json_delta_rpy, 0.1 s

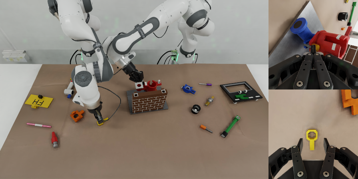R 643 -237 60, 0 -1 -100, -88 -48 1, 53. L 423 22 93, 40 66 -64, 34 54 77, 0. Camera 1058 -40 876, -60 1 -80, 0 100 1

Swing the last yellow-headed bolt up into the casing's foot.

{"left": {"position": {"x": -6.8, "y": -8.1, "z": 11.5}}}
